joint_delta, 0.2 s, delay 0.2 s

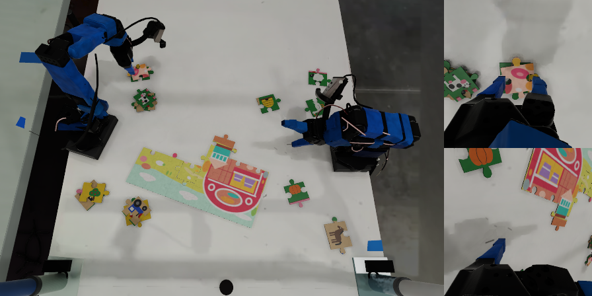R joints 2 -101 88 68 5, -4 -168 58, -2 58 -82, -7 81 58, 114. L joints -88 4 21 64 34, 196 258 40, 2 -1 -100, 96 27 2, 32. Camera -262 -18 636, 37 2 -93, 8 -100 1

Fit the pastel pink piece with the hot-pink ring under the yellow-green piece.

L448548525437512501
